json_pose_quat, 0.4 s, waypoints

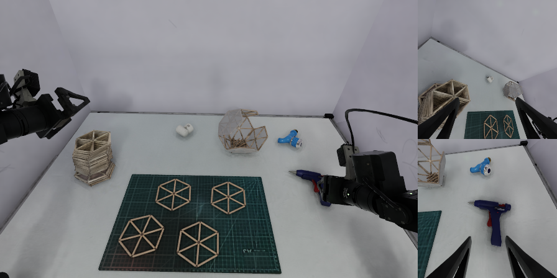R 307 -340 84, 73 3 -69, -3 -100 -8, 55. L 396 358 261, 88 -33 -34, -4 -76 65, 94. Camera -86 4 589, 76 0 -65, 2 -100 2
{"right": {"position": [0.307, -0.340, 0.084], "rotation": [0.030, -0.917, 0.027, -0.396], "gripper": 0.055}, "left": {"position": [0.396, 0.358, 0.261], "rotation": [0.304, 0.802, 0.163, 0.487], "gripper": 0.094}}

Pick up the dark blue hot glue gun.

{"right": {"position": [0.304, -0.352, 0.086], "rotation": [-0.001, -0.897, 0.019, -0.441], "gripper": 0.054}}
